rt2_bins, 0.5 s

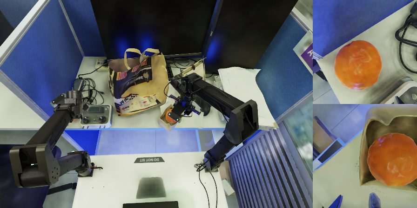R 246 -175 116, 1 -3 -100, 67 75 -2, 26. L 254 402 100, 40 53 -75, 80 -60 0, 83. Camera -193 -13 838, 56 -3 -83, -3 -100 2

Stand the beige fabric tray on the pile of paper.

0 128 128 128 128 128 128 180 128 127 131 128 129 128 13
